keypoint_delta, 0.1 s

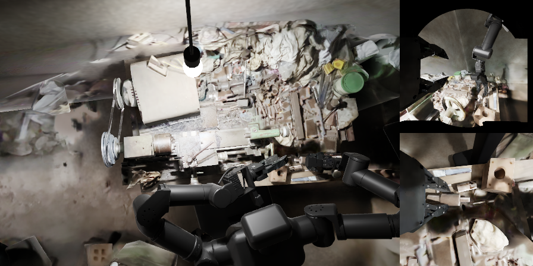R 581 1481 -32, -19 98 -1, 7 2 100, 41. L 337 1149 -14, 85 33 41, -38 92 4, 57. Camera 1490, 0 100 8, 100 0 0

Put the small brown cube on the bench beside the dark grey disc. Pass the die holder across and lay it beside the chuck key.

R501498501500501491502500513 L500500500499504500502496500
